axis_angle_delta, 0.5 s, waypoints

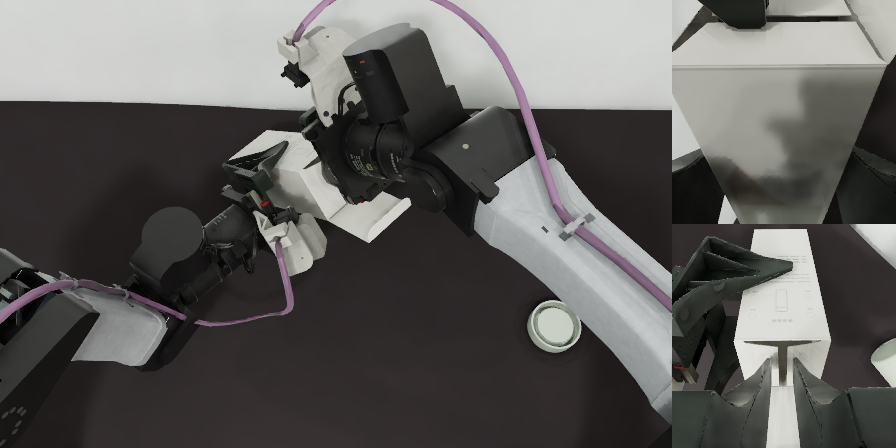R 374 -22 193, 49 50 -71, 70 -71 -2, 15. L 410 18 114, 67 -74 1, -53 -48 -70, 68. Camera 5 -3 849, 42 -3 -91, -1 -100 3

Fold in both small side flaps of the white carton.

right position: -1.9 -1.9 1.9; rotation: -0.20 0.87 0.44 0.8; gripper: 1.5
left position: 0.1 -0.2 0.5; rotation: -0.65 -0.74 -0.17 1.3; gripper: 6.3
